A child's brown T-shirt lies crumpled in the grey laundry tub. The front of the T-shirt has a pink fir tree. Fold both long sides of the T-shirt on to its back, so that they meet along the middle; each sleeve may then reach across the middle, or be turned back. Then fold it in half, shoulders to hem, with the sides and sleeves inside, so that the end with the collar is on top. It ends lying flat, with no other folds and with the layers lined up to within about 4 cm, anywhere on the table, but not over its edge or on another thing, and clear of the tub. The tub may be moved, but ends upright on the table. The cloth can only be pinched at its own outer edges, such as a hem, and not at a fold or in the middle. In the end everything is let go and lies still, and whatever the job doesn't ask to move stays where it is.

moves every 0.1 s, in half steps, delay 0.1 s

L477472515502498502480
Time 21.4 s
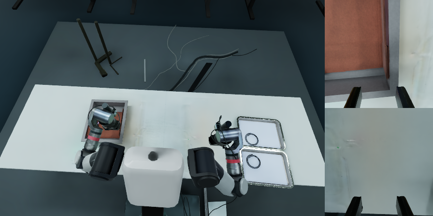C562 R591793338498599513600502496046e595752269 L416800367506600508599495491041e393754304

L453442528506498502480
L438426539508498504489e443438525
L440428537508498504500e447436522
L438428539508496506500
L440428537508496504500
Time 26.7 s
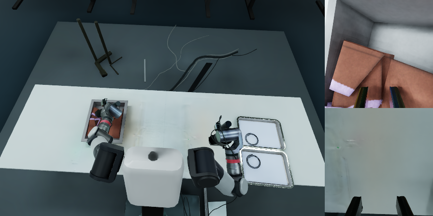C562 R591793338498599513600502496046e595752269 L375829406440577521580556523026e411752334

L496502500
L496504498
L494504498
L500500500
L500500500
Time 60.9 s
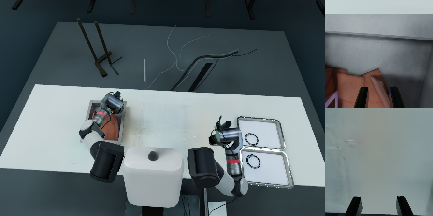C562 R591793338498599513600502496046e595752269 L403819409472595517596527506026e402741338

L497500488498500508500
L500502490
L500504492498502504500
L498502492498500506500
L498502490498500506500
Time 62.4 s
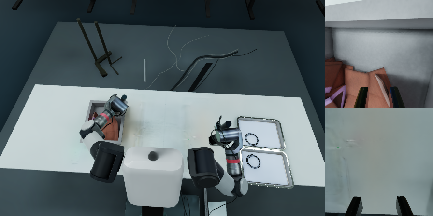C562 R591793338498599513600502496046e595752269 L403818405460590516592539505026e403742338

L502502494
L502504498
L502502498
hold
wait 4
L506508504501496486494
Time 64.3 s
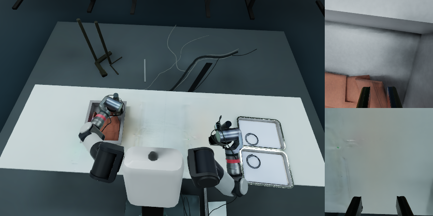C562 R591793338498599513600502496046e595752269 L409824406488598516599510514020e401743335

L502504504502498490500
L502504504504498492500
L504504506503496488500
L504506504503496488500
L502504506504496490500
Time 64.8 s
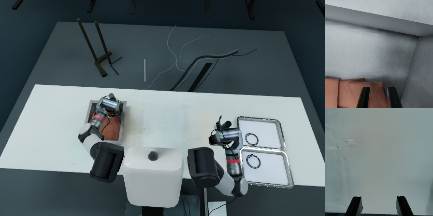C562 R591793338498599513600502496046e595752269 L409826407497599517599500517020e401744334

L504504504502496490500
L502504506504496490500
L502502506504498492500
L502502504502498494500
L502502504502498492500
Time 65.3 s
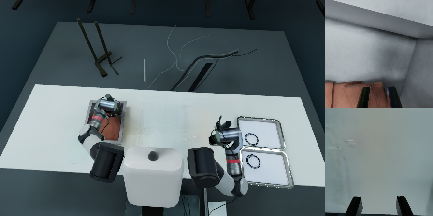C562 R591793338498599513600502496046e595752269 L410827407505598518598492519020e400745333

L502502504504498492500
L500502504504498492500
L502502504504498492500
L502502506504496492500
L502504504502498492500
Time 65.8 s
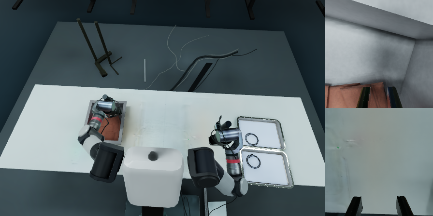C562 R591793338498599513600502496046e595752269 L410829407511597519597485520020e400745333

L502502504502498494500
L502500506504496494500
L502500506504498494500
hold
L502498504
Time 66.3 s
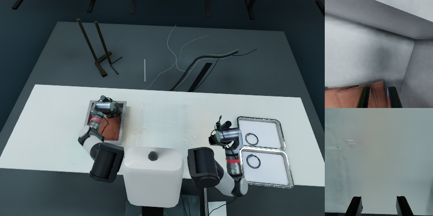C562 R591793338498599513600502496046e595752269 L410829407514597520596482521020e400746332

L502498506
L502498506
L500498504
L500496504
hold
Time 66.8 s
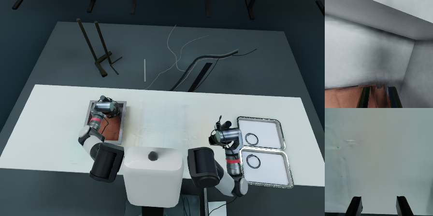C562 R591793338498599513600502496046e595752269 L411829407514597521596481521020e400746332

hold
hold
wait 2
L504494494494490502505
L505488488490482506505
L503490488492488506500
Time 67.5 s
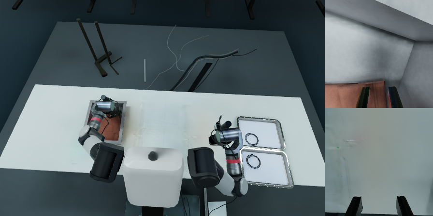C562 R591793338498599513600502496046e595752269 L412827406511598518594484530024e400745332

L502498490496496504500
L500502490496498504500
L500504490
L500502492498498502500
L500502492496496502500
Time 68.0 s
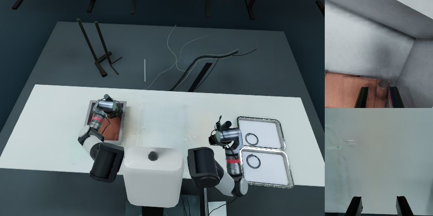C562 R591793338498599513600502496046e595752269 L413827405509598517594485532025e400745332

L498504490
L500502492498498502500
L502502492498496502500
L500504490
L498504492496498502500
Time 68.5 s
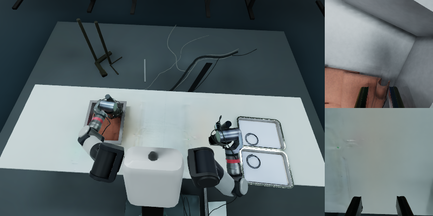C562 R591793338498599513600502496046e595752269 L413827404508598516593487535025e400746332

L498504490
L500502492498498502500
L502502492498498502500
L498504492
L498504494
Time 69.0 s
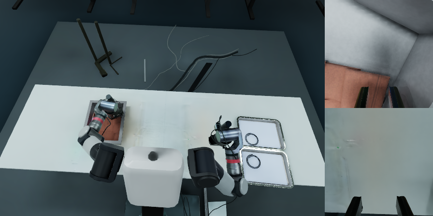C562 R591793338498599513600502496046e595752269 L414827403507599515592488537025e400746332

L498504496
L498502496
L498502496
hold
hold
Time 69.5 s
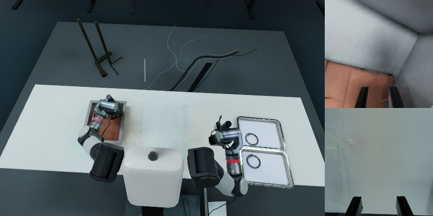C562 R591793338498599513600502496046e595752269 L414827403507599514592488537025e400746332

hold
hold
hold
hold
hold
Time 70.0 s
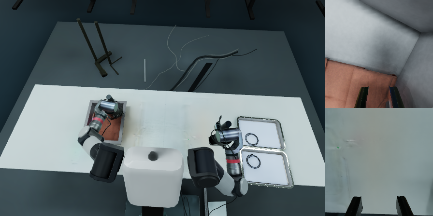C562 R591793338498599513600502496046e595752269 L413827402507599514592489537025e400746332

hold
hold
hold
hold
L502500498500500498482
L504498498500502496482
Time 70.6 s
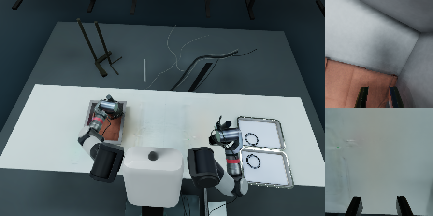C562 R591793338498599513600502496046e595752269 L414828402507599514592488536011e400746331

L506498500500502494491
L504496500500502494500
L504498500502502494500
L502498500502502494500
L502498500502502494500
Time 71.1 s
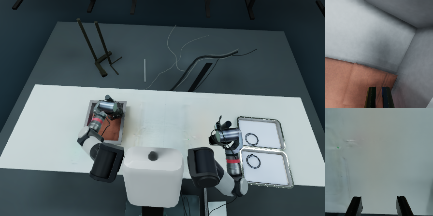C562 R591793338498599513600502496046e595752269 L415827401512598514593484534004e399746331

L502498502502502494500
L502500502500502494500
L504500502500502494500
L506500502502502494500
L508500502502502494500
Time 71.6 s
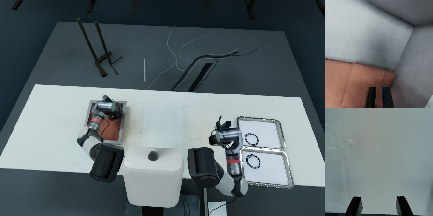C562 R591793338498599513600502496046e595752269 L416827401517598514593479531004e399746331

L506502500
L506500502
L504500502
hold
hold
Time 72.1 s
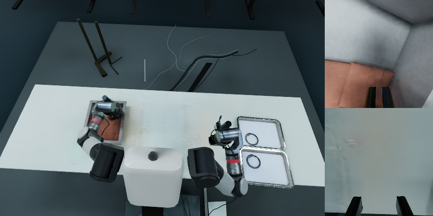C562 R591793338498599513600502496046e595752269 L416828401518597514593479531004e399746330

hold
L502502502
L502504500
L502504500
L500504500
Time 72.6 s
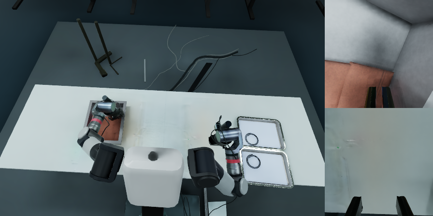C562 R591793338498599513600502496046e595752269 L417828401518597514592478531004e399746330

L500506500
L500506500
L502506500
L500506502
L500506502
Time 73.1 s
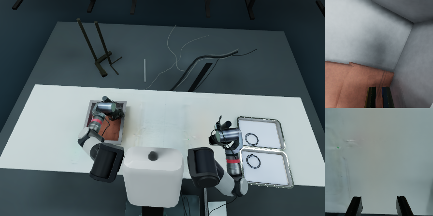C562 R591793338498599513600502496046e595752269 L417830401519597514592478532004e400747330

L500504502
L500504500
L500504500
L500504500
L500506500
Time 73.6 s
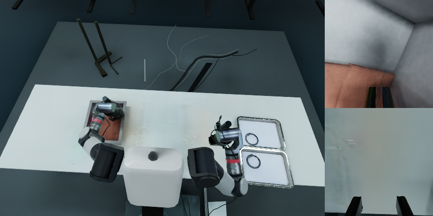C562 R591793338498599513600502496046e595752269 L417830401519597514592478532004e401747331

L500506500
L500504502
L500504502
L500506502
L500506500
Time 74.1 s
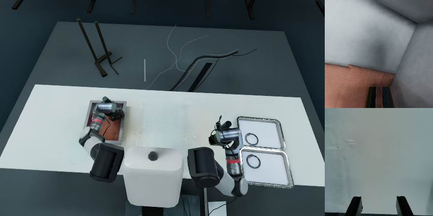C562 R591793338498599513600502496046e595752269 L417832401519597514592478532004e401747331

L500506500
L500500500
L500500500
hold
hold
hold
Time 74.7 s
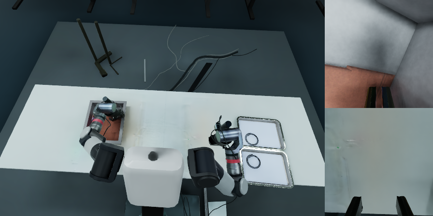C562 R591793338498599513600502496046e595752269 L417832401519597514592478532004e402748331

hold
hold
hold
hold
hold
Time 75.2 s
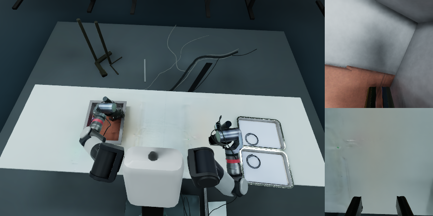C562 R591793338498599513600502496046e595752269 L417832402519597514592478531004e402747331

hold
hold
hold
hold
hold
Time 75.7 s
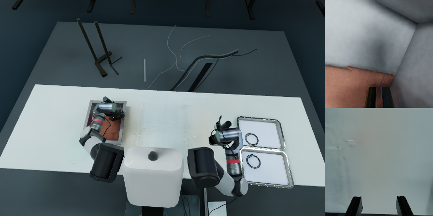C562 R591793338498599513600502496046e595752269 L417832402518597514592478531004e402747331

hold
hold
hold
hold
hold
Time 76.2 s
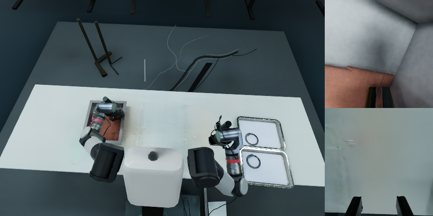C562 R591793338498599513600502496046e595752269 L417832402518597514592478531004e402747331

hold
hold
hold
hold
hold
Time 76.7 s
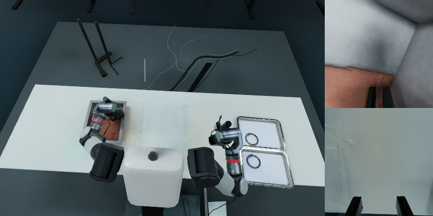C562 R591793338498599513600502496046e595752269 L417832402518597514592478531004e402747331

hold
hold
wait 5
L496500500
L494500502500500504500
L492502502500500506500
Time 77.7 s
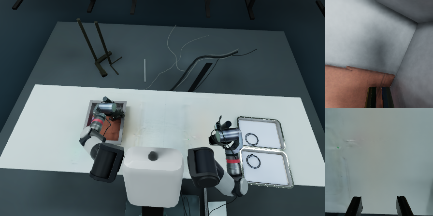C562 R591793338498599513600502496046e595752269 L416832402517598514593479531004e402747332

L490502502500502506500
L490500502500502506500
L488500503
L492500500
L492502500500500504500
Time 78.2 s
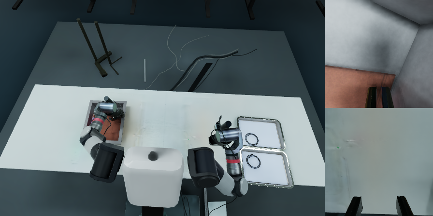C562 R591793338498599513600502496046e595752269 L416832402515598514594482530003e402747332

L490502500
L488502501500500506500
L488502501
L488500501
L486500501500500506500
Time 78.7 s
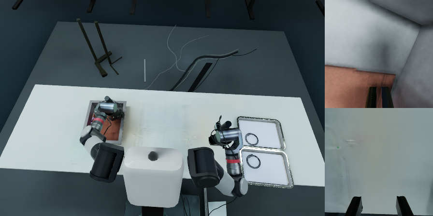C562 R591793338498599513600502496046e595752269 L415832402513598514594484530003e402747332

L484500501500500506500
L484500501500502506500
L484500501
L486502501
L488500501
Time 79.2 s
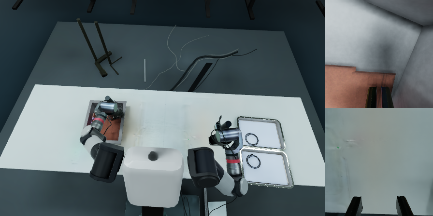C562 R591793338498599513600502496046e595752269 L414832402510599513595486529003e402747333

L490500500
L490500500
L490500500
L500500500
hold
hold
